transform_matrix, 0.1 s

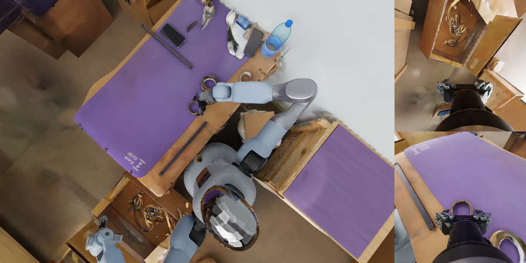R 406 -271 643, 32 38 -87, 77 -64 0, 103. L 340 632 742, 28 50 -82, -48 81 33, 103. Camera 229 -94 1739, 5 -6 -100, -75 -66 0
right matrix: 0.557 0.766 0.321 0.406 0.666 -0.643 0.380 -0.271 0.497 0.002 -0.868 0.643; gripper: 0.103
left matrix: -0.831 -0.480 0.280 0.340 -0.303 0.814 0.496 0.632 -0.466 0.327 -0.822 0.742; gripper: 0.103

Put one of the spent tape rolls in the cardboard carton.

right matrix: 0.560 0.766 0.316 0.404 0.665 -0.643 0.381 -0.270 0.495 -0.003 -0.869 0.644
left matrix: -0.832 -0.479 0.280 0.340 -0.302 0.814 0.496 0.632 -0.466 0.327 -0.822 0.742
